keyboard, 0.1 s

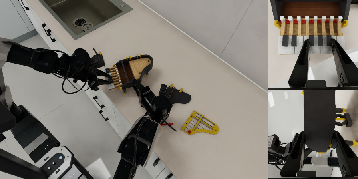R -2 666 435, -53 -1 85, 0 100 1, 40. L -120 654 453, 74 64 22, 28 0 -96, 35. Camera 750, -1 85 52, 100 1 0

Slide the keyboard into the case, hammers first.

R> x40 L> d5 w1 x35
